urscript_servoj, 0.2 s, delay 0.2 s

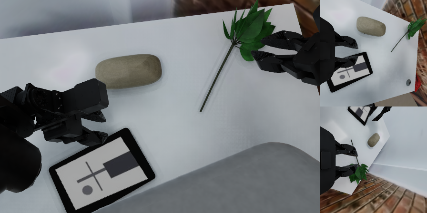R joints 0 -20 -4 -135 30 68 74, 445 -232 163, 57 46 -69, 65 -76 3, 31. L joints -21 50 -42 -130 -11 59 -68, 345 125 68, 2 -43 -90, -100 -5 0, 28. Camera 144 24 841, 29 -4 -96, -14 -99 0
servoj([0.0068, -0.3463, -0.0670, -2.3612, 0.5202, 1.1790, 1.2861]) # right
rq_move(170) # right
servoj([-0.3653, 0.8723, -0.7280, -2.2602, -0.1898, 1.0298, -1.1894]) # left
rq_move(178) # left

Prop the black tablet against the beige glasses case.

servoj([-0.1221, -0.4883, 0.3273, -2.2684, 0.5413, 1.0998, 1.3760]) # right
rq_move(172) # right
servoj([0.0611, 1.0386, -0.3196, -2.5116, -0.0531, 1.1495, -1.0488]) # left
rq_move(172) # left
